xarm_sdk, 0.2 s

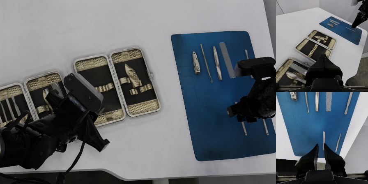R 241 -453 41, -1 1 -100, 18 -98 -1, 17. L 245 -128 54, 46 -62 -64, -74 -66 11, 0. Camera 2 -13 851, 32 -23 -92, -6 -97 22
right.set_servo_cartesian([240.7, -453.0, 41.3, -179.5, 0.3, 10.2])
right.set_gripper_position(141)
left.set_servo_cartesian([245.2, -128.3, 54.4, 170.2, -49.7, -40.9])
left.set_gripper_position(0)

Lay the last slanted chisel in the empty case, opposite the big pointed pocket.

right.set_servo_cartesian([245.6, -461.5, 38.5, -180.1, -0.1, 9.7])
right.set_gripper_position(136)
left.set_servo_cartesian([243.1, -128.1, 52.4, 170.2, -49.5, -41.1])
